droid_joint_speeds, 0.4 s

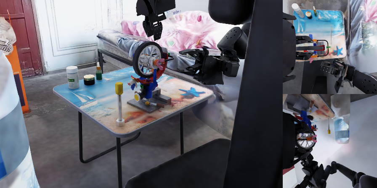R joints -41 -57 119 -109 49 13 -56, 230 -54 194, 39 91 14, -1 -15 99, 55. L joints -91 23 -94 -115 83 75 -5, 341 -16 283, 4 -21 -98, -100 8 -6, 36. Camera -349 657 461, 69 -61 -40, -66 -75 0

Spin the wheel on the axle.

[0.00, -0.02, 0.01, 0.00, 0.01, -0.01, -0.01, 0.47, -0.08, -0.10, -0.11, 0.17, 0.17, -0.04, 0.03, 0.65]
